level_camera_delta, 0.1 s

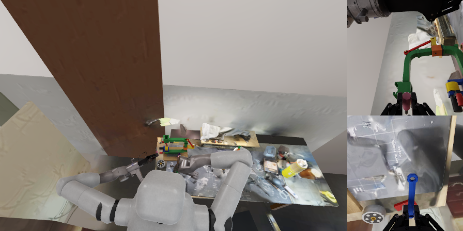R 14 1107 380, -27 96 3, -22 -3 -98, 9. L -95 993 490, 88 -18 44, 8 97 23, 14. Camera 1193, 2 76 65, 100 -2 0

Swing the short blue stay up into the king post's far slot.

R494501489492507505491 L500500500500500500486
